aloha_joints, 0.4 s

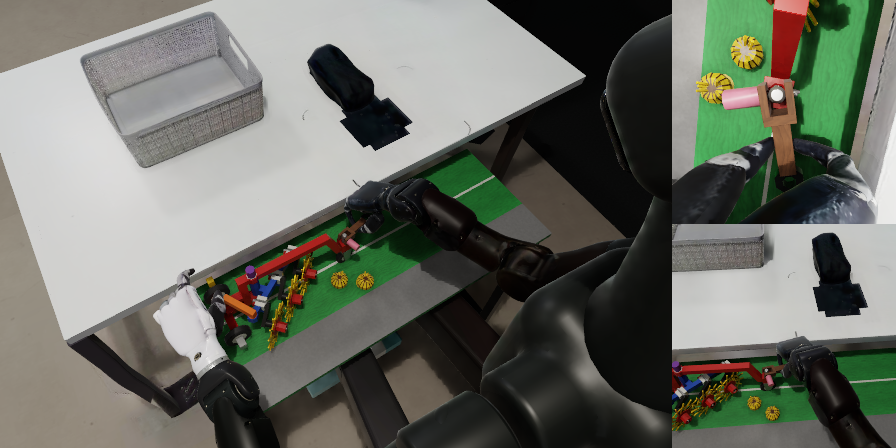R joints -38 10 15 26 -87 12 47, 488 28 -44, -2 21 -98, 98 22 2, 13, tips 0 92 166, -1 127 181, -14 93 121, -32 100 124, -51 106 119. L joints -1 37 -3 -3 25 8 13, 450 362 72, 73 -43 -52, 68 40 62, 51, tips -4 89 165, -5 159 169, 12 111 112, 28 109 113, 48 110 110. Camera -14 345 882, 48 -26 -84, -47 -88 0
[-0.022, 0.642, -0.050, -0.057, 0.437, 0.131, 0.236, 0.54, -0.004, 0.089, 0.165, -0.005, 0.159, 0.169, 0.012, 0.111, 0.112, 0.028, 0.109, 0.113, 0.048, 0.110, 0.110, -0.664, 0.181, 0.269, 0.456, -1.512, 0.214, 0.818, 0.14, 0.000, 0.092, 0.166, -0.001, 0.127, 0.181, -0.014, 0.093, 0.121, -0.032, 0.100, 0.124, -0.051, 0.106, 0.119]

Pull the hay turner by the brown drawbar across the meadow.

[-0.022, 0.642, -0.050, -0.057, 0.437, 0.131, 0.235, 0.60, -0.004, 0.089, 0.165, -0.005, 0.158, 0.169, 0.012, 0.111, 0.112, 0.028, 0.109, 0.113, 0.048, 0.110, 0.110, -0.665, 0.192, 0.259, 0.465, -1.525, 0.210, 0.822, 0.00, 0.000, 0.092, 0.166, -0.001, 0.127, 0.181, -0.014, 0.093, 0.121, -0.032, 0.100, 0.124, -0.051, 0.106, 0.119]
